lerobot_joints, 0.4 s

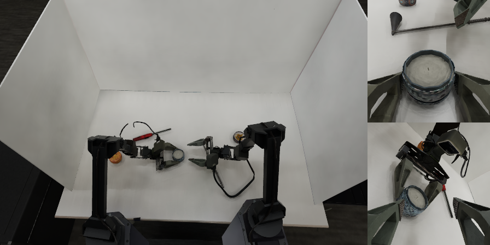R joints 5 36 44 -71 -70 -36, 330 -55 91, 26 93 -26, 73 -1 68, 68. L joints -13 48 23 87 -63 -21, 349 9 19, -1 -91 -41, -100 1 0, 63. Camera -104 -4 1067, 52 -3 -85, -9 -100 -2
{"right_j1.pos": 5.1, "right_j2.pos": 36.2, "right_j3.pos": 43.8, "right_j4.pos": -71.5, "right_j5.pos": -70.1, "right_j6.pos": -36.1, "right_grip.pos": 98, "left_j1.pos": -13.0, "left_j2.pos": 47.8, "left_j3.pos": 23.1, "left_j4.pos": 86.8, "left_j5.pos": -62.8, "left_j6.pos": -21.3, "left_grip.pos": 91}

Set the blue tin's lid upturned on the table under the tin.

{"right_j1.pos": 6.7, "right_j2.pos": 31.4, "right_j3.pos": 43.2, "right_j4.pos": -72.5, "right_j5.pos": -79.5, "right_j6.pos": -77.8, "right_grip.pos": 100, "left_j1.pos": -13.0, "left_j2.pos": 48.1, "left_j3.pos": 23.0, "left_j4.pos": 86.5, "left_j5.pos": -63.1, "left_j6.pos": -21.0, "left_grip.pos": 100}
